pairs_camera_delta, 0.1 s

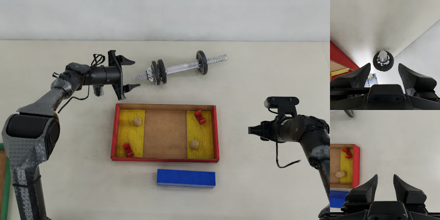R 313 63 835, -3 10 99, 100 2 3, 41. L -112 -123 962, 68 -12 72, -22 -97 5, 74. Camera 909, 1 -42 -91

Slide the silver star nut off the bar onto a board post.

R: position x=+7 y=+1 z=-8 rotation rx=+0.6 ry=+0.4 rz=-0.2 grip=+1 | L: position x=+9 y=-4 z=-1 rotation rx=-1.4 ry=+1.9 rz=-1.9 grip=+1
